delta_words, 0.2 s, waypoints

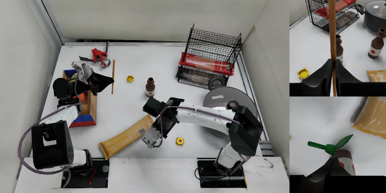R 101 880 339, -9 100 2, -77 -8 63, 0. L -143 706 479, 91 -9 40, 40 0 -92, 6. Camera 951, 1 87 49, 100 -1 0

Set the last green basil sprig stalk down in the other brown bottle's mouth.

R left 1 down 7 near 3 tipaway 2 ccw 2 tipleft 1 close 1 L right 0 close 6
